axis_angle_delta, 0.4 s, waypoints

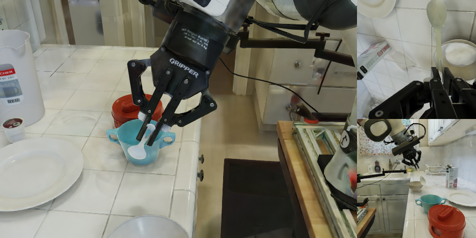R 440 202 196, 45 32 -83, -89 15 -42, 12. Camera 386 577 465, 3 -84 -55, -100 -3 0

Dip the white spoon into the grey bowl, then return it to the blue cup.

position: 2.0 -7.8 -1.3; rotation: -0.87 0.49 -0.01 16.9; gripper: 0.0
